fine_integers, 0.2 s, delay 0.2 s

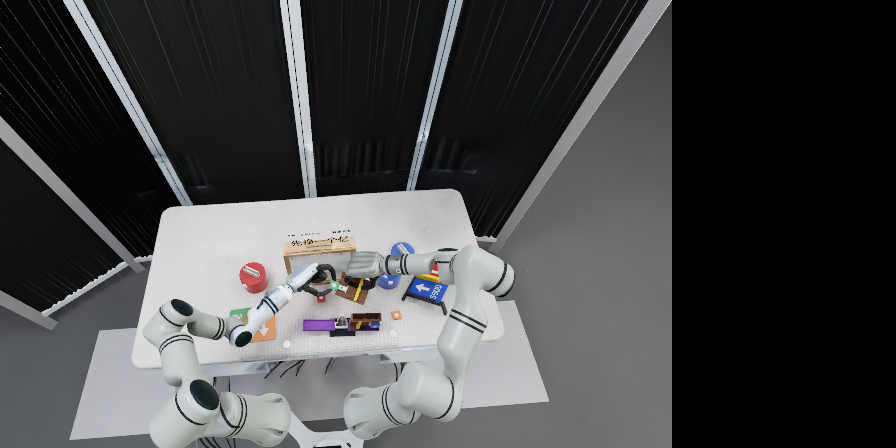R 351 -133 163, -45 12 -88, 34 94 -4, 7, tips -13 101 101, -31 111 130, -29 87 77, -41 86 60, -60 81 54. L 369 -51 158, -37 -91 -17, 86 -40 31, 25, tips 16 95 111, 42 116 138, 36 84 80, 49 85 63, 64 81 53. Camera -121 -46 1233, 55 -2 -83, -6 -100 -1
35126,-13321,16340,-4676,-26171,-564,663,-1299,10061,10098,-3121,11061,13037,-2859,8679,7740,-4086,8594,6002,-5984,8073,5443,36923,-5091,15815,17193,7973,-11675,2499,1634,9453,11078,4153,11554,13754,3553,8422,8037,4855,8526,6330,6427,8117,5339

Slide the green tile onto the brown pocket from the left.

35098,-13269,16378,-4673,-26168,-581,0,-1304,10056,10111,-3108,10980,12999,-2859,8679,7740,-4086,8594,6002,-5989,8071,5453,36603,-5448,15980,17196,7960,-11693,0,1636,9450,11085,4150,11533,13747,3552,8422,8037,4855,8526,6330,6421,8120,5328
